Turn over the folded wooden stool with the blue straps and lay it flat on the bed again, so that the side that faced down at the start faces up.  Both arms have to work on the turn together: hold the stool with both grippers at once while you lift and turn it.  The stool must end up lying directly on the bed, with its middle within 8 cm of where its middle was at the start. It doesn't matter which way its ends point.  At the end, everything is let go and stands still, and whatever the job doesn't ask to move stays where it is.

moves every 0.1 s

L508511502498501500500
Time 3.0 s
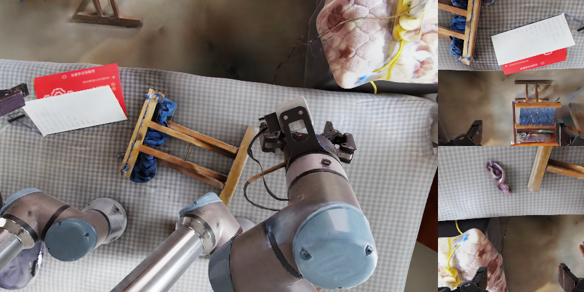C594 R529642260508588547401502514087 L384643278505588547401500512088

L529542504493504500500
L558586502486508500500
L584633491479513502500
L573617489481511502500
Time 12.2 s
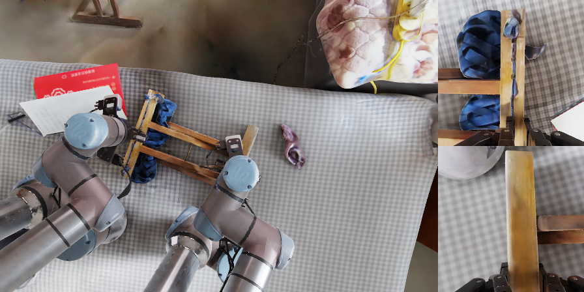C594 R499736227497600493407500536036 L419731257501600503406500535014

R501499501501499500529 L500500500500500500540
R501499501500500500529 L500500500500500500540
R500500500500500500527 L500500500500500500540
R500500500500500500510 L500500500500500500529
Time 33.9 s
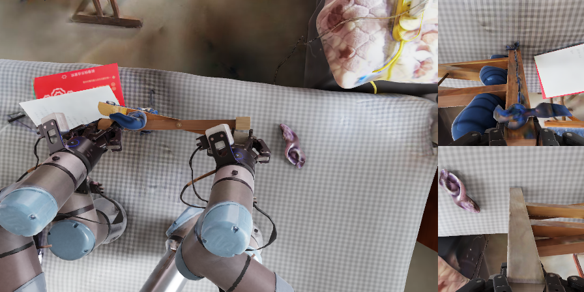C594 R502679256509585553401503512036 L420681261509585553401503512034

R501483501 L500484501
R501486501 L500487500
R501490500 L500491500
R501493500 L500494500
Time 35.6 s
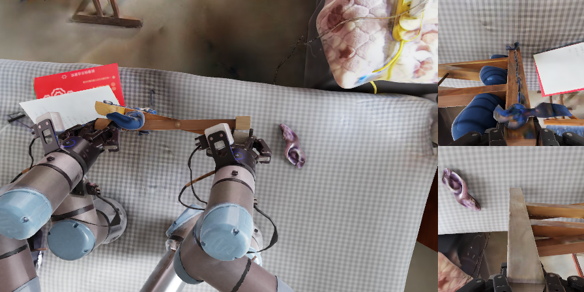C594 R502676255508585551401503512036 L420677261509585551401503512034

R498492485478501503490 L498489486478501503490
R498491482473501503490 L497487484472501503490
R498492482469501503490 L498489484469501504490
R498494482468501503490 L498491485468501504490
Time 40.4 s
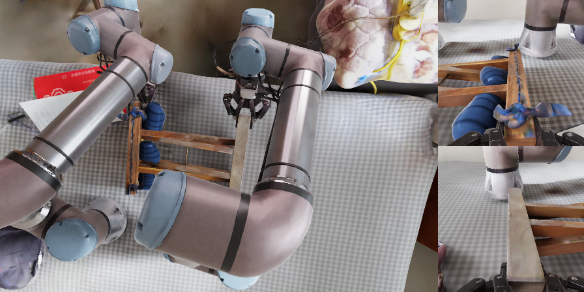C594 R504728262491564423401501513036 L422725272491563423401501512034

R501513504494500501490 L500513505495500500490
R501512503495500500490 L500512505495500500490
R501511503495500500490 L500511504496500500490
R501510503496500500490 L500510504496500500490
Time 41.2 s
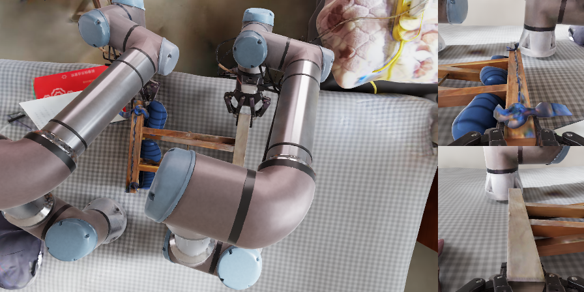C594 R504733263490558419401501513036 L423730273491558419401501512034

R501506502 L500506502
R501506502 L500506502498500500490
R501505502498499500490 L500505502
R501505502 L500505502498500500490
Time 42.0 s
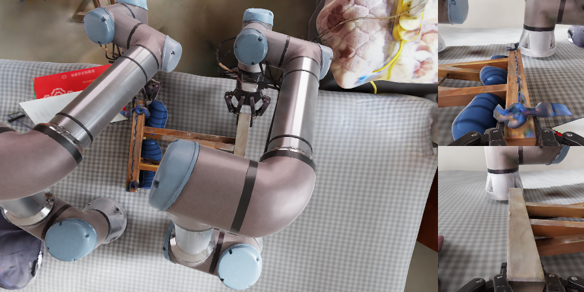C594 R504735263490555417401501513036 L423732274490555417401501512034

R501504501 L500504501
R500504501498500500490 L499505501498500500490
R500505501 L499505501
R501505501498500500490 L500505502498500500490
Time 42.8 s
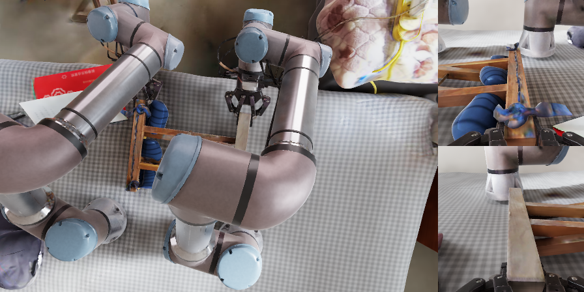C594 R504736263490553416401501513036 L423733274490553416401501513034

hold
hold
hold
R501501501499500500529 L499500501499500500531
R501501501499500500529 L500500501499500500531
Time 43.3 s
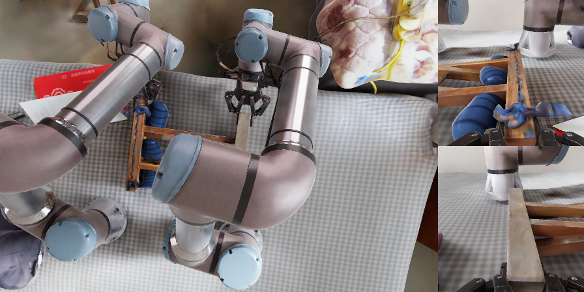C594 R504736263489553416401501513036 L423733275490553416401501513034

R501501501499500500529 L500500501500500500531
R501500501499500500529 L500500500500500500531
R501495503503500500528 L500495503503500500530
R501490505506500499510 L501490505506500499515
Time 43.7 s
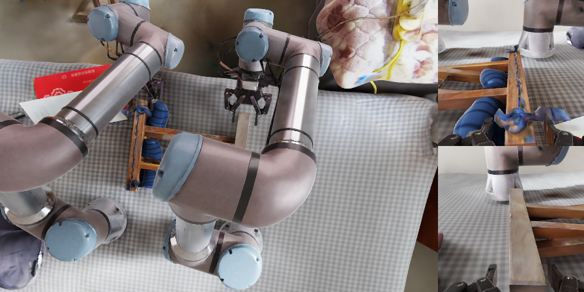C594 R505736264489553416401501513065 L423733275490553416401501513065

R501485507509500499500 L501485508509500499500
R500481509511500498500 L501481509511500498500
R500479509512500498500 L502479509512500498500
R501478510513500498500 L502478510513500498500
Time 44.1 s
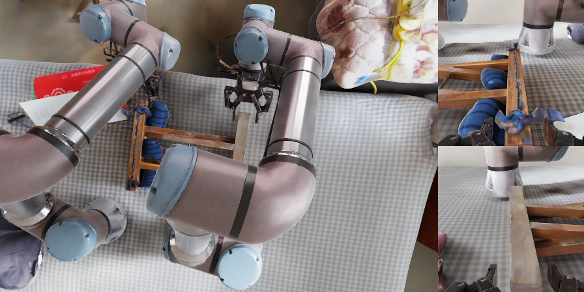C594 R505732266490560421401502513065 L423729277490559420401501513065

R500483507510500499500 L502483507510500499500
R500483507510500499500 L501483508510500499500
R501482508510500499500 L501483508510500499500
R500486506508500499500 L501486506508500499500
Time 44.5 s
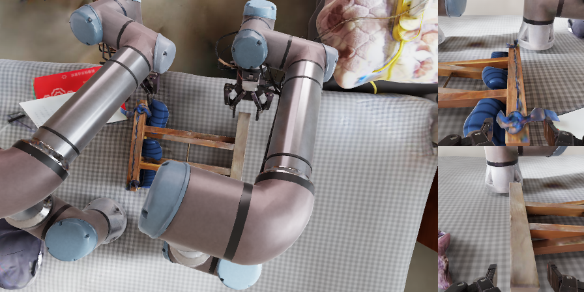C594 R505728268491567426401501513065 L423725279491566426401501513065

R501484507509500499500 L502485507509500498500
R501483507509500499500 L502483507510500498500
R501481508511500499500 L502481508511500498500
R501479509512500498500 L502479509512500498500
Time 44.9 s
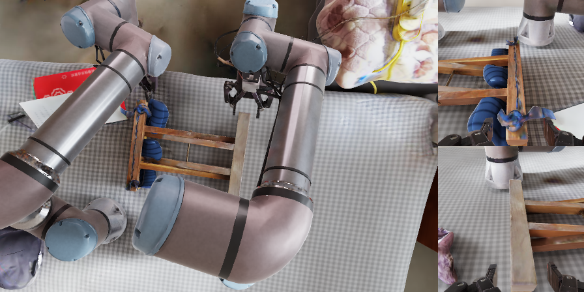C594 R505724270491572431401501514065 L423721281492572431401501513065

R500484507509500499500 L502484507510500499500
R500486506508500499500 L501486506508500499500
R500488505507500499500 L501488505507500499500
R500492504505500499500 L501492504505500499500
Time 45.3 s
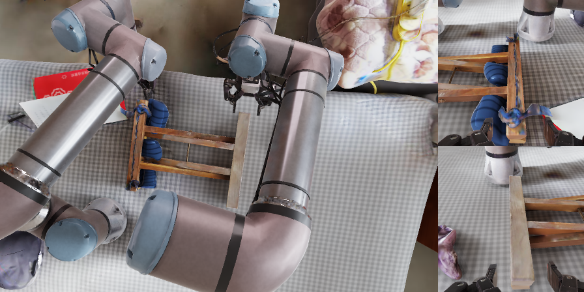C594 R505720271492577437401501514065 L424717282492577436401501513065

R500494502503500499500 L501494503504500499500
R500497501 L501497502
L501498501
hold
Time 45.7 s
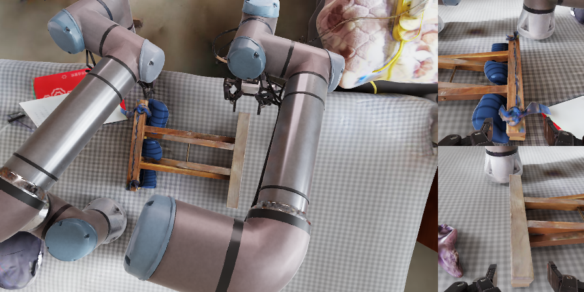C594 R506719272493578438401501514065 L424716283492578438401501513065

hold
hold
hold
hold
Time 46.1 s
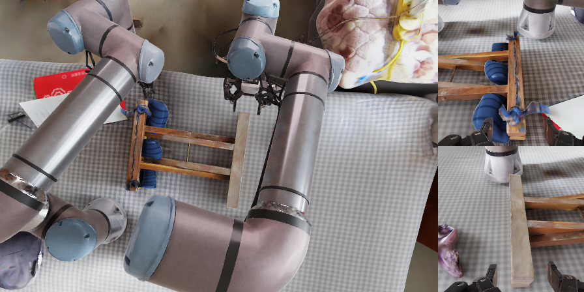C594 R506719272493578438401502514065 L424716283493579438401501513065

hold
hold
hold
hold
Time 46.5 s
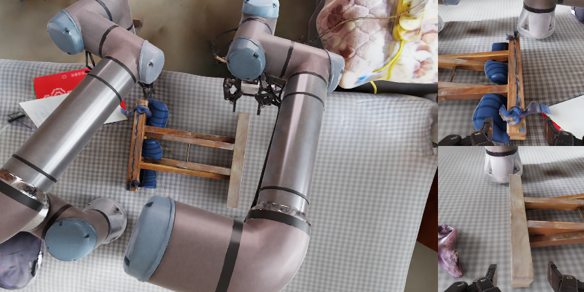C594 R505719272493578438401502514065 L424716283493579439401501513065

hold
hold
hold
hold
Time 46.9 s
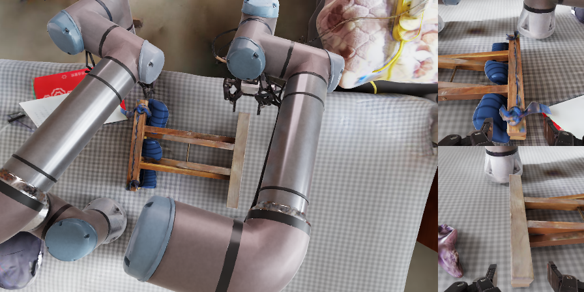C594 R505719272493578438401502514065 L424716283493579439401501513065

done
